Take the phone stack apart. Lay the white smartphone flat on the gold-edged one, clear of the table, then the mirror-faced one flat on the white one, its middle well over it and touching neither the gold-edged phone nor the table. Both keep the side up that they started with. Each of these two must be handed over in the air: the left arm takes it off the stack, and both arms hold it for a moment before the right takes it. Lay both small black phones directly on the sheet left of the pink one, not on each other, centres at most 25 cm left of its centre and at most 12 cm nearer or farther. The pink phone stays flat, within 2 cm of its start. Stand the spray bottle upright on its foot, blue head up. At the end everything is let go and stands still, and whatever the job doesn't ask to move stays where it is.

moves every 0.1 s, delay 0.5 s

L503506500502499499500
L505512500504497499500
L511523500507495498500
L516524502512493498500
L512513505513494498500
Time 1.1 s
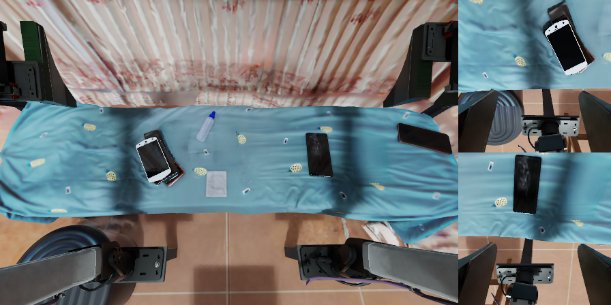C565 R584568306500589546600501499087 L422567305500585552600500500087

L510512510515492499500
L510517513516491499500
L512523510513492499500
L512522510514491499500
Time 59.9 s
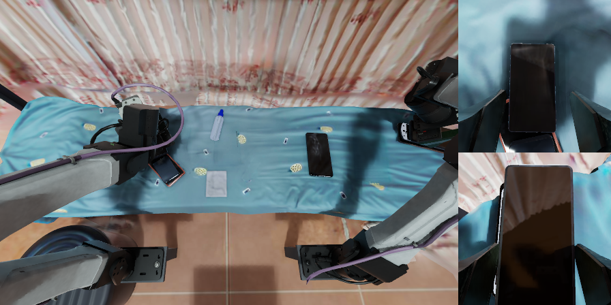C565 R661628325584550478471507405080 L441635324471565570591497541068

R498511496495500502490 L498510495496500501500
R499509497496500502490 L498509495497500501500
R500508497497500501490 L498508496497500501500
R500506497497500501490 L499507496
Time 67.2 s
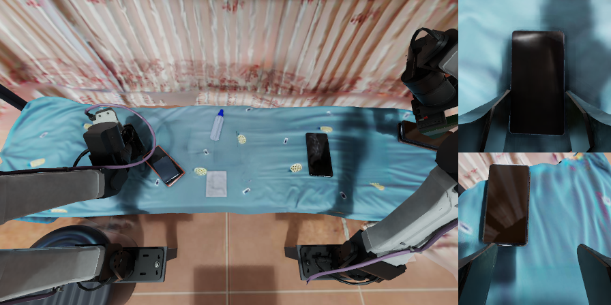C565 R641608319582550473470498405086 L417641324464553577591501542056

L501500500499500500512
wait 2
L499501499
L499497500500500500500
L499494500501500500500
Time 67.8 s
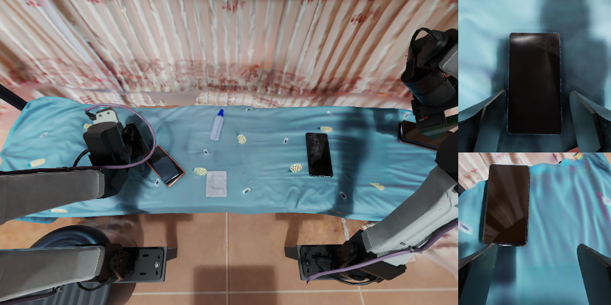C565 R641608319582550473470498405086 L417641325466553577591500540068

L499485503504500500500
L499476505507500500500
L509468501509499500500
L520460498511499499500
L529463490509497499500
L533471482505495498500
L530481475502493498500
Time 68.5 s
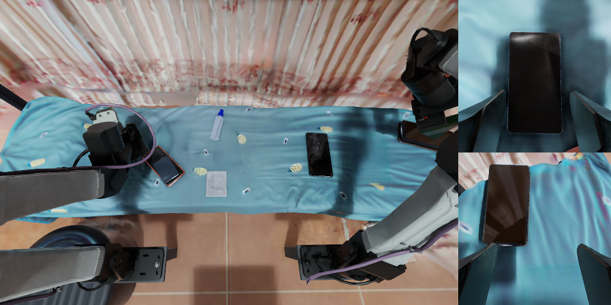C565 R641608319582550473470498405086 L417641324466554577591500541068

L524487475500490497500
L519488478500489497500
L513489484501488496500
L510484491503488495500
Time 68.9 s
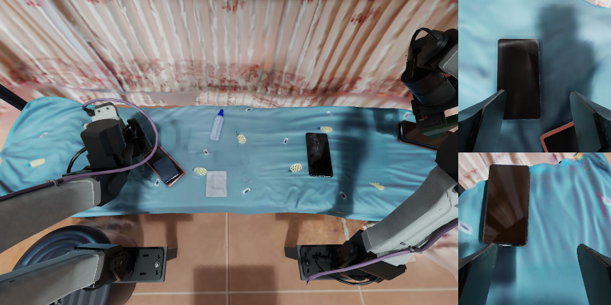C565 R641608319582550473470498405086 L427631323469548582593496537068

L509481495505488495500
L510481496505489494500
L511481497505490494500
L511482497505490494500
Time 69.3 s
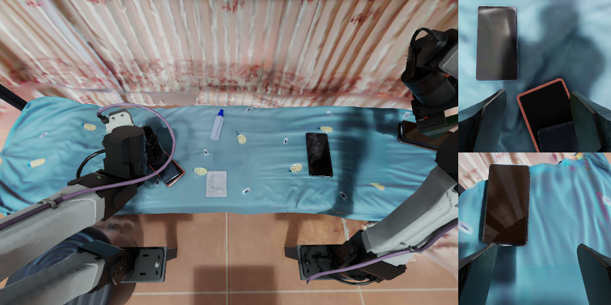C565 R641608319582550473470498405086 L437632314468555578592497539068

L511482497505491495500
L512483496505491495500
L512485496505491495500
L512486496504491495500
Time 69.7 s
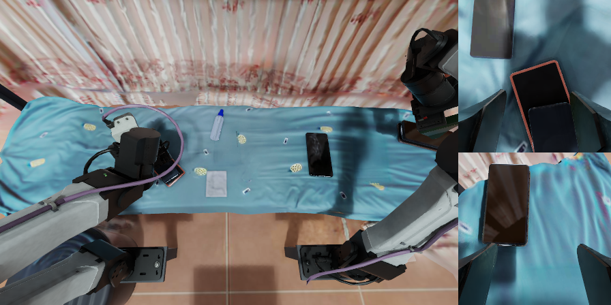C565 R641608319582550473470498405086 L441632311466559574589495546068

L511487496504491495500
L510488496503491495500
L506489498504492497500
L506489499504493498500
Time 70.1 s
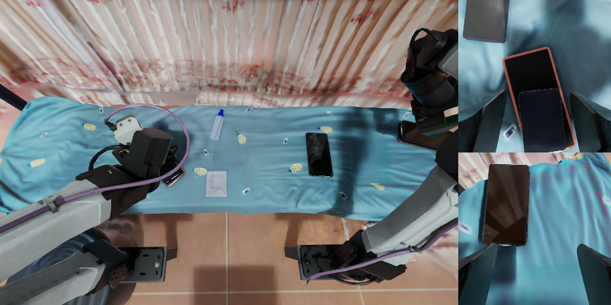C565 R641608319582550473470498405086 L445630309466561571586490550068

L506489500504494498500
L507488501504494498500
L505488502505495499500
L503491502504495500500
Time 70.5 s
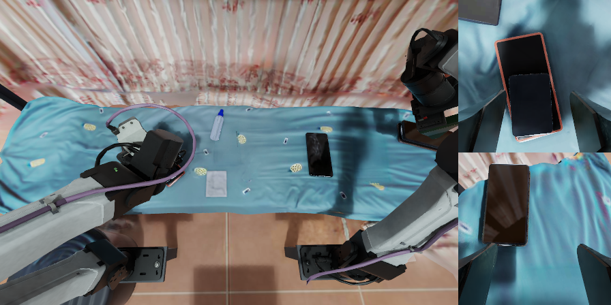C565 R641608319582550473470498405086 L449630306466564569584487553068

L502494502503496501500
L501494504503496502500
L501493505504497502500
L501491506505498502500
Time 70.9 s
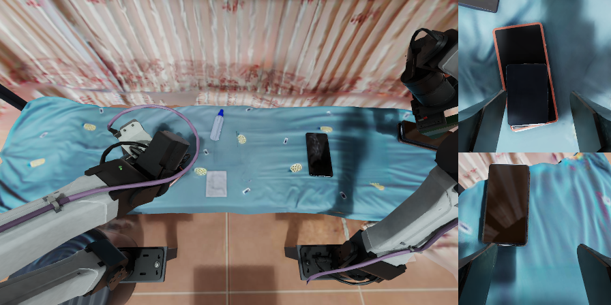C565 R641608319582550473470498405086 L452630305466566567581484557068

L501489507505498502500
L500489507505498502500
L500488507505498502500
L500488507506498502500
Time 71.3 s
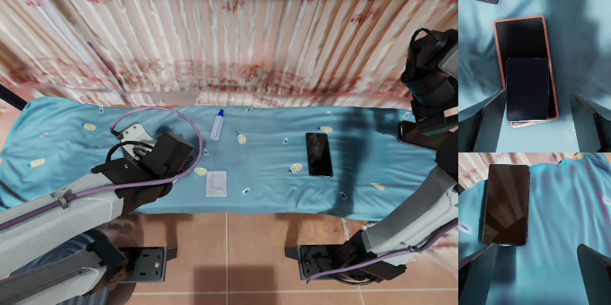C565 R641608319582550473470498405086 L452631303464567565580486558068

L500488507506498501500
L500489506505498501500
L500492504504499501500
L500495502
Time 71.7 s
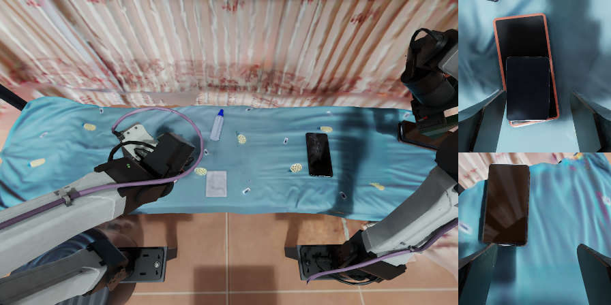C565 R641608319582550473470498405086 L452632303464568564580487559068

L500498501
hold
hold
hold
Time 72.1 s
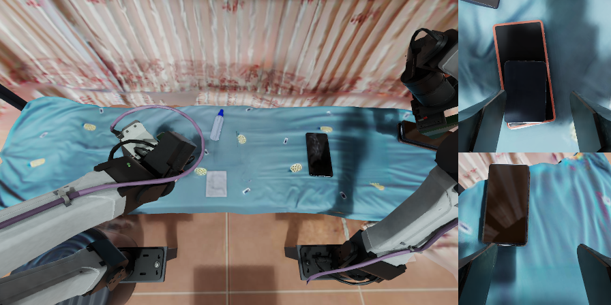C565 R641608319582550473470498405086 L452629305462564566579485559068

L499506499497500501500
L498513497495500503500
L497518496493500505500
L497521495492500505500
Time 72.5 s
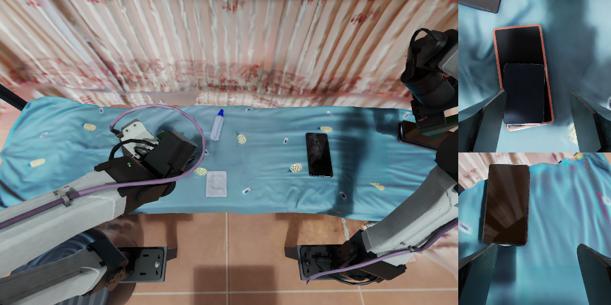C565 R641608319582550473470498405086 L452629305461564567579486559068

L497518496493500504500
L498515496494500503500
L498513496495500503500
L498514496495500503500
L498512497495500503500
L498511497495500503500
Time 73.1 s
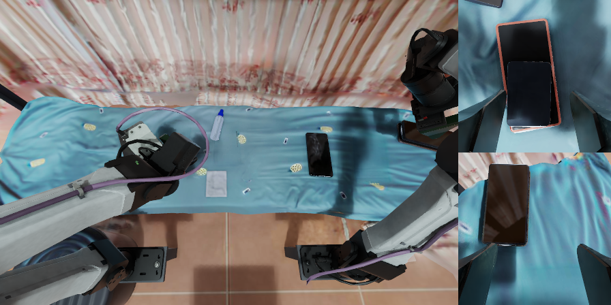C565 R641608319582550473470498405086 L451634304458565563580493560068

L498511497496500503500
L498509497496500502500
L499507498497500501500
L499505498
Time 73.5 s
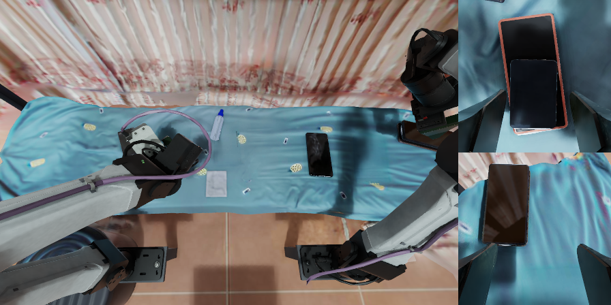C565 R641608319582550473470498405086 L451636303457567561580497560068

L499505498
L499505498
L499505498
L499505498
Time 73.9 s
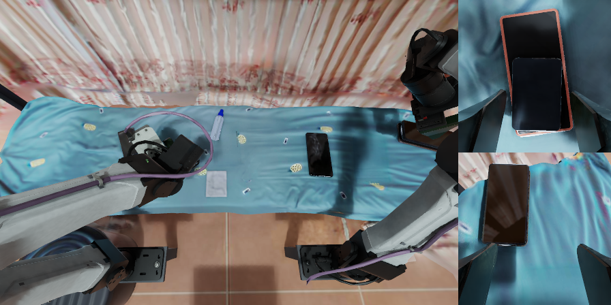C565 R641608319582550473470498405086 L450638303456567560580499560068

L500504498
L501503499
L501502499
hold
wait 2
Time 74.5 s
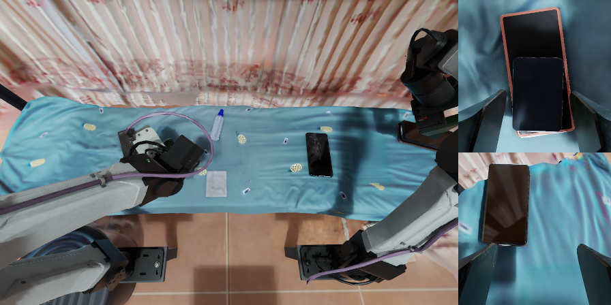C565 R641608319582550473470498405086 L450639302455567559580501560068

L501501499500500499464
L501501499500500500464
L501500500500500500478
L500500500500500500479
L500500500500500500479
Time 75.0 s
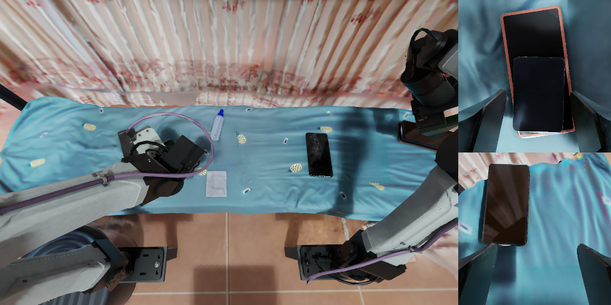C565 R641608319582550473470498405086 L450639302455567558580501560068

L500500500500500500479
L500497501501500499490
L501494501502500498490
L502487503505500496490
L504480505507500494490
L495480504508500494490
L486483501507500495490
L476491497504500498490
L471499494
L476500496502502501490
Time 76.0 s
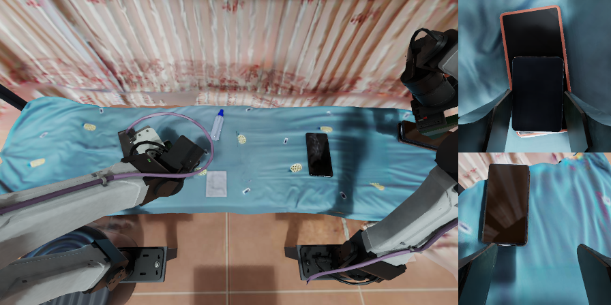C565 R641608319582550473470498405086 L451638303456567560580499560054

L481500498503503501490
L484498500504503500490
L484498501504503500490
L484497501504503500490
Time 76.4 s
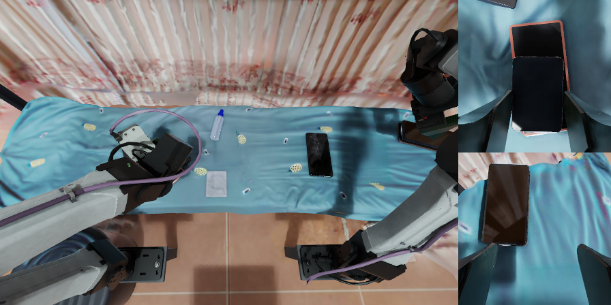C565 R641608319582550473470498405086 L445634302457567561578493562054

L485498501504503501490
L485498501504503501490
L485498501504503501490
L485497502504503501490
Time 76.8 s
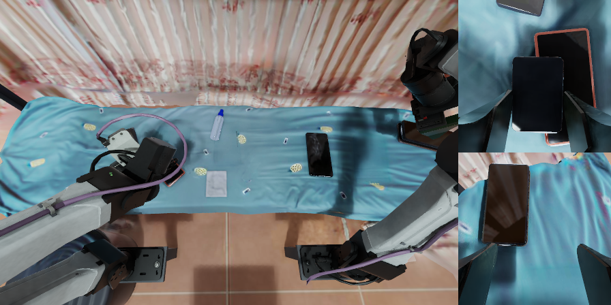C565 R641608319582550473470498405086 L439635300457567561578494562054

L485497502505503500490
L485498502505503500490
L485499501504503501490
L489502502502504501490
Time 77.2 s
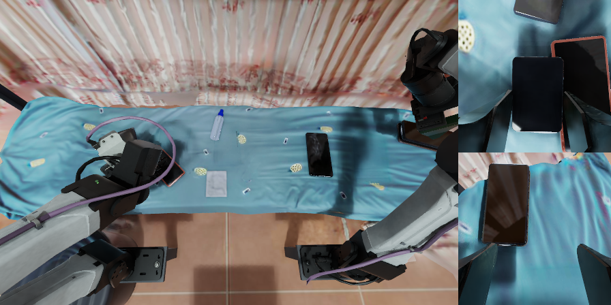C565 R641608319582550473470498405086 L433636298456566561578495562054

L493504502501504502490
L496505502500504501490
L498503503501503501490
L498505502501502501490
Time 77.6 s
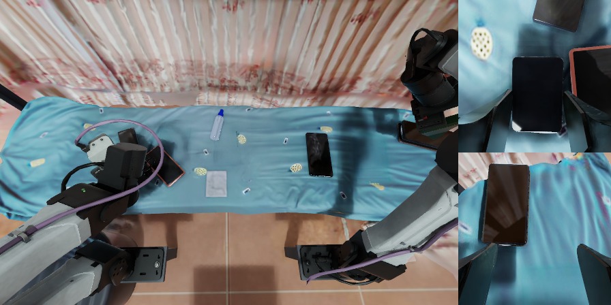C565 R641608319582550473470498405086 L427636297455566560578495563054

L499507501500502501490
L499508500499502501490
L499506501
L499505502500502501490
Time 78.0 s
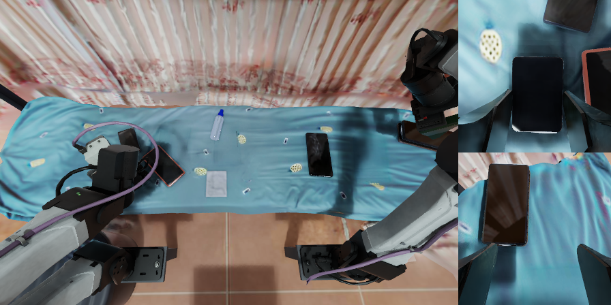C565 R641608319582550473470498405086 L425638296455567559579498562054

L499504502
L499504502
L499501503
L499501503
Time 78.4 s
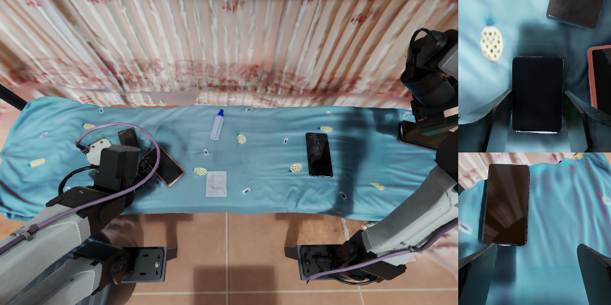C565 R641608319582550473470498405086 L425640295455569557579500562054

L499501503
L499501503
L499501503
hold
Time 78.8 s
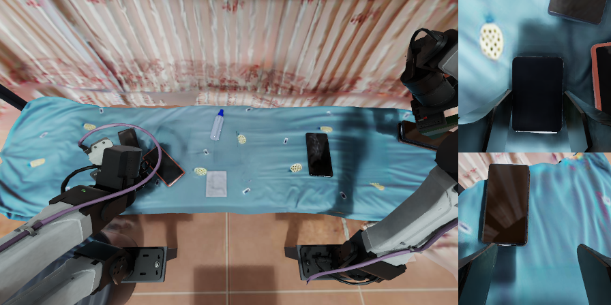C565 R641608319582550473470498405086 L425641295455569556579502561054

hold
hold
hold
hold
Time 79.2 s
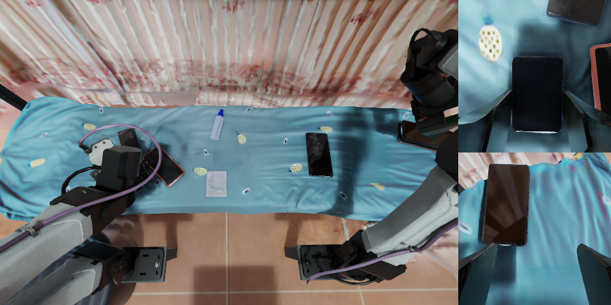C565 R641608319582550473470498405086 L425641295455569557580501561054

L500500499500500500516
L500500499500500500516
L500500499500500500514
hold
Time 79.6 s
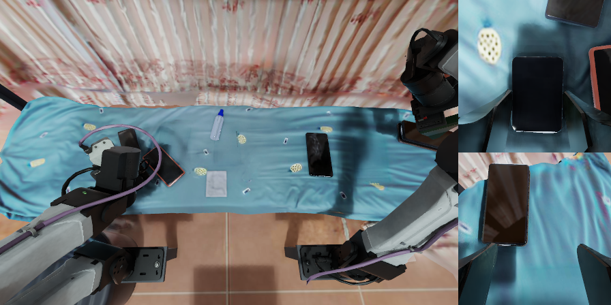C565 R641608319582550473470498405086 L425641295455568558580501560054

L500498501
L500498501
hold
L501494502502500499500
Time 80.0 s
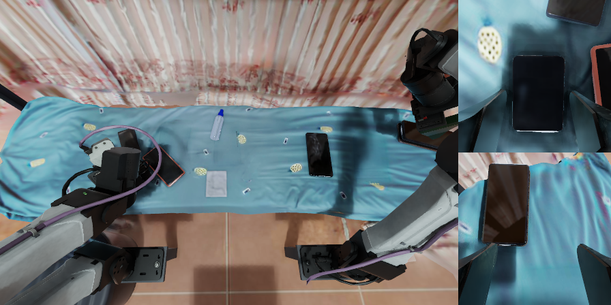C565 R641608319582550473470498405086 L425642295455568558580501560068

L501490504504500499500
L502479508510500497500
L502472510514500496500
L509470514513501496500
L515473516509503496500
L526482521501506496500
L535482527498508495500
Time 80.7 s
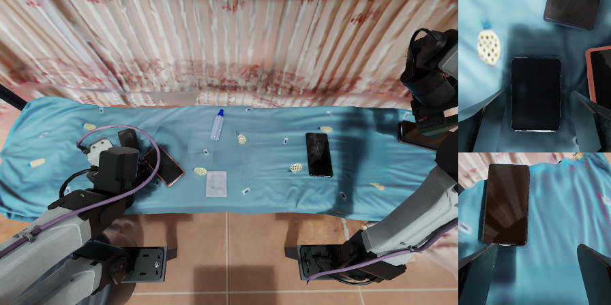C565 R641608319582550473470498405086 L425639296456566561580498560068

L534488523495508495500
L535494520493508496500
L536494519493508496500
L542491524493509495500
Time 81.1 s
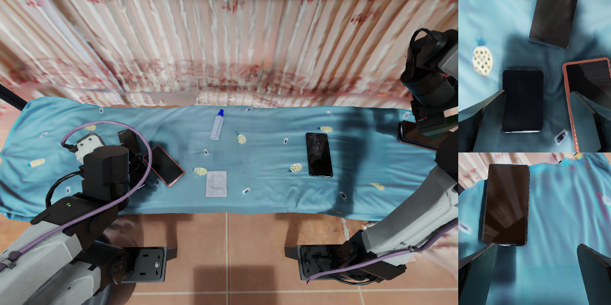C565 R641608319582550473470498405086 L428629301460558571581485557068

L531494517494506496500
L531497516493506497500
L534498516492507497500
L541497521491509497500
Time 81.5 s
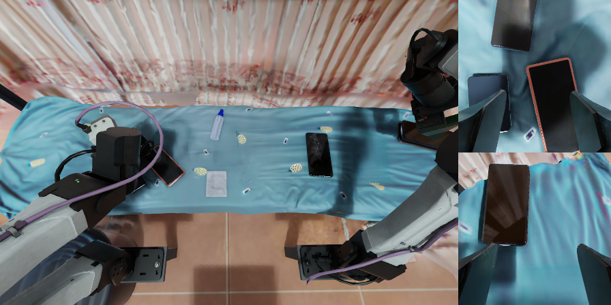C565 R641608319582550473470498405086 L437627308467562571585486551068

L532498514493507497500
L531500514492507497500
L534503514491508498500
L542502520490510498500
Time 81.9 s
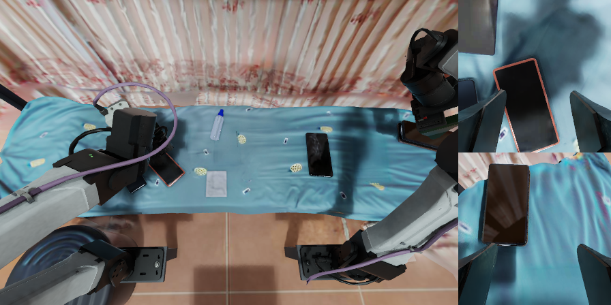C565 R641608319582550473470498405086 L447624316475567570588486545068

L533503513492508498500
L532504512491508499500
L534506513489509499500
L536506515489510499500
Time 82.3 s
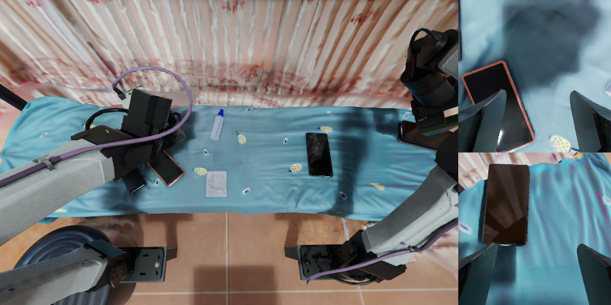C565 R641608319582550473470498405086 L456623323482571568591485540068

L534508511488513499500
L530508507486515500500
L527508505485517501487
L524509503484518501487
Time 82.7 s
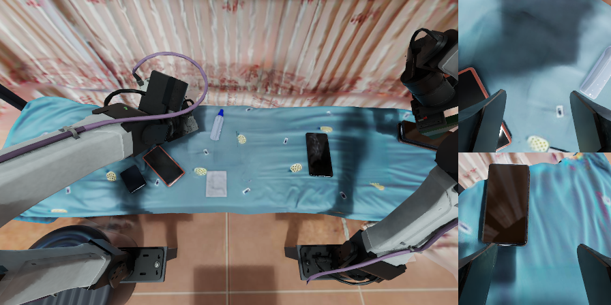C565 R641608319582550473470498405086 L465622328488574566592484535068

L520511499483518502492
L518512498482518502500
L516512498482518502500
L514512498482518503500
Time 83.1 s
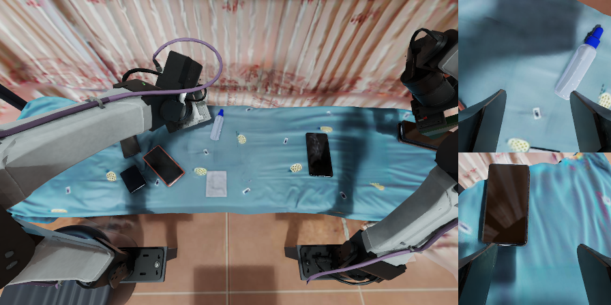C565 R641608319582550473470498405086 L476621336498579561595483525064

L513512497481518503500
L514513496481518503500
L513514495481518504500
L512515493480518505500
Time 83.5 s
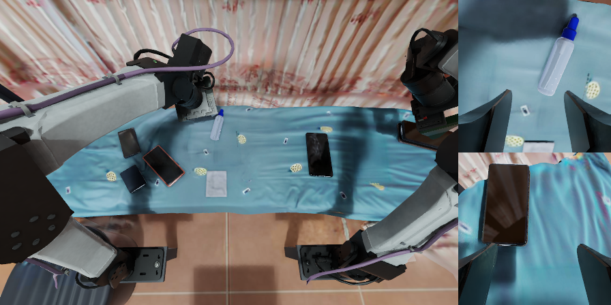C565 R641608319582550473470498405086 L482621339507585551598485511056

L511515492480517505500
L510515490480517505500
L505516485482513505500
L502519482483511505500
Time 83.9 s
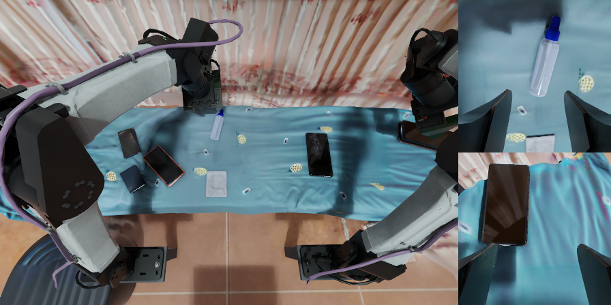C565 R641608319582550473470498405086 L487621342513590541599486498056

L499522480484509506500
L501521484485507505500
L500523484487506504500
L500523483488504504500
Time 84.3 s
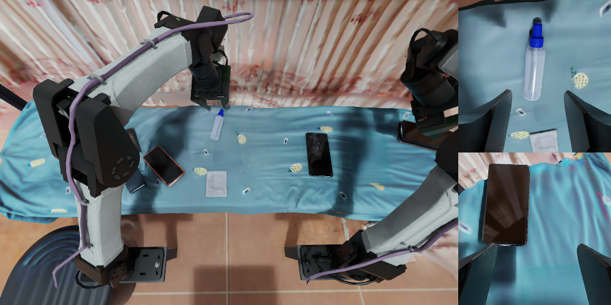C565 R641608319582550473470498405086 L492621346516593532598487487056

L499522483489503504500
L500522484489503503500
L500522485490503503500
L501519486490503503500
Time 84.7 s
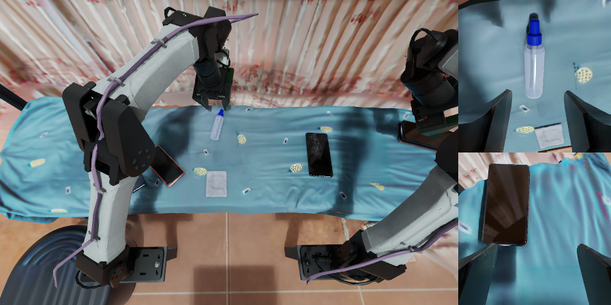C565 R641608319582550473470498405086 L492623345515596524598489481056

L501516487491503502500
L501516487491502502500
L501515487492502502500
L501515487492502502500
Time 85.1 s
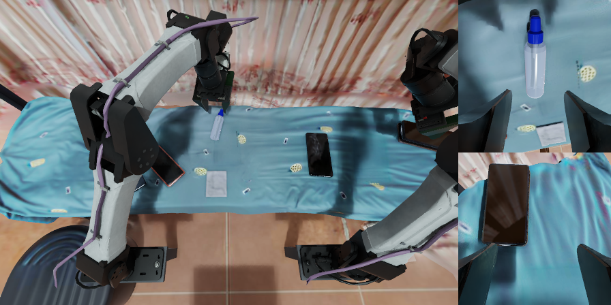C565 R641608319582550473470498405086 L492625344514597521598490481056

L501513489493502502500
L500508493495502501500
L501502496
L501498499
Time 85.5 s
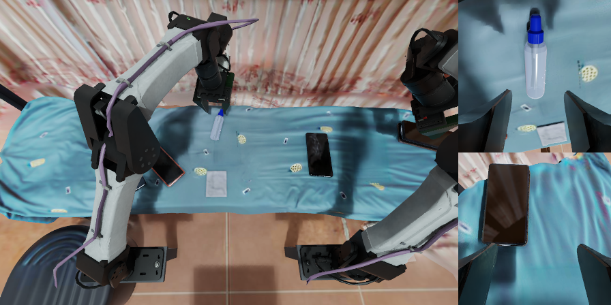C565 R641608319582550473470498405086 L492626344514597519598490480056

L501497500
L501497501
L501498501
hold
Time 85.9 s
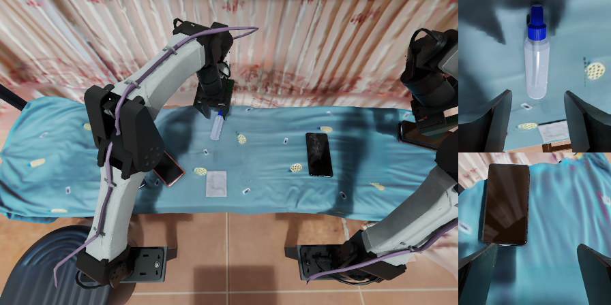C565 R641608319582550473470498405086 L491630341512599512597490480056

hold
hold
L501507499499500501500
L502515499498500502500
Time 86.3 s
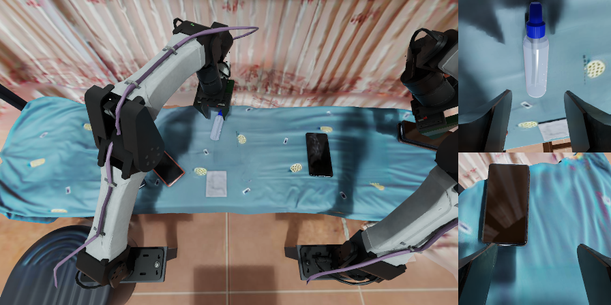C565 R641608319582550473470498405086 L491629341513599512597490479056

L502523498496500502500
L501529499495500503500
L501524500496500502500
L501520500497500502500
L501515500
L501514501499500501500
L501516501498500501500
L501518501
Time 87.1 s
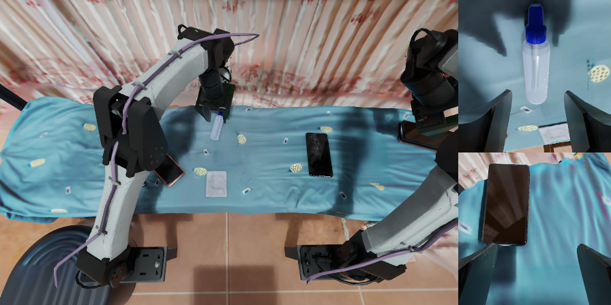C565 R641608319582550473470498405086 L491635340511599508597491479056

L501519501498500502500
L501516501
L501514501
L501510501
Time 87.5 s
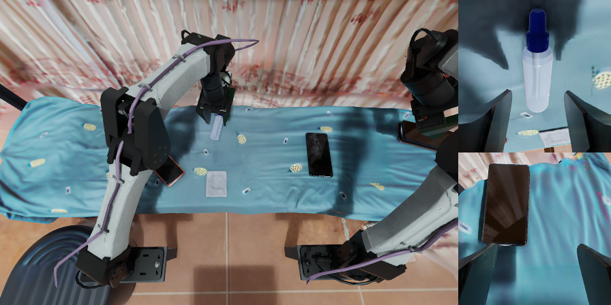C565 R641608319582550473470498405086 L491638340510599506598492480056

L502509502
L501509501
L501509502
L501509502
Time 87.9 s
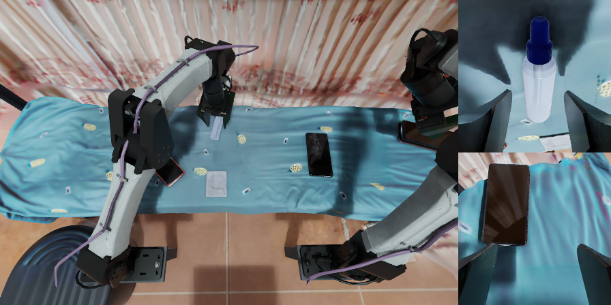C565 R641608319582550473470498405086 L491641340509600504598492480056

L501509502
L501509501
L501508501
L499506500
L498504499
L498502499
hold
